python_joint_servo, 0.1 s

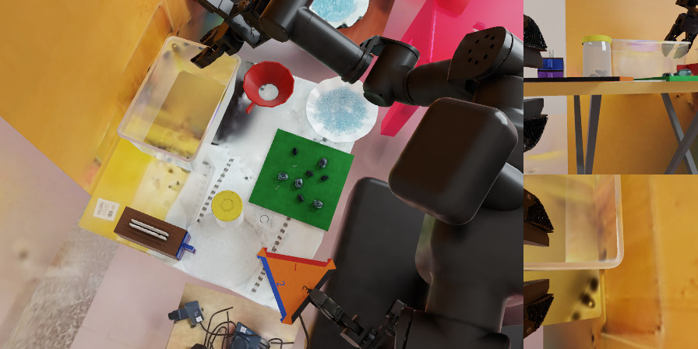R joints -34 -12 -8 -81 -2 71 18, 633 -328 115, 65 12 -75, 0 -99 -16, 34. L joints 13 39 -74 -80 -44 35 70, 175 147 -1, 93 -37 -1, 0 1 -100, 31. Camera 252 300 1317, 10 -29 -95, -95 -32 0
right.servo_j([-0.589, -0.201, -0.140, -1.420, -0.041, 1.239, 0.311])
right.gripper.move(0.034)
left.servo_j([0.232, 0.681, -1.296, -1.401, -0.762, 0.615, 1.225])
left.gripper.move(0.031)

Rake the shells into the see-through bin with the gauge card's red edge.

right.servo_j([-0.585, -0.199, -0.137, -1.396, -0.039, 1.212, 0.308])
left.servo_j([0.221, 0.680, -1.295, -1.409, -0.765, 0.614, 1.213])
left.gripper.move(0.030)
